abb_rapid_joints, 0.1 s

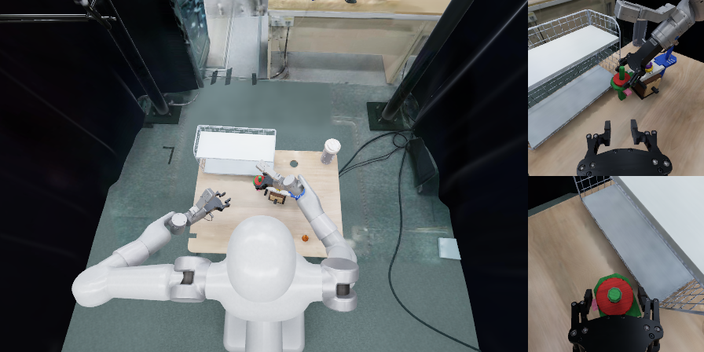R joints 26 15 -39 -80 4 41 34, 492 35 127, 37 60 -71, 85 -52 0, 70. L joints 8 81 37 -116 -54 -7 -7, 364 195 216, 62 -63 -47, -71 -70 0, 31. Camera -17 -4 1415, 38 2 -92, 3 -100 -1
T_ROB_R: MoveAbsJ [25.7,14.7,-39.4,-79.7,4.3,41.3,33.5], vmax, fine, tool0;
T_ROB_R: g_MoveTo 70.4;
T_ROB_L: MoveAbsJ [8.2,81.3,36.9,-115.6,-54.3,-7.3,-6.6], vmax, fine, tool0;
T_ROB_L: g_MoveTo 31.4;

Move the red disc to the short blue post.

T_ROB_R: MoveAbsJ [26.2,14.2,-39.8,-78.5,4.2,40.6,33.7], vmax, fine, tool0;
T_ROB_R: g_MoveTo 30.1;
T_ROB_L: g_MoveTo 31.7;
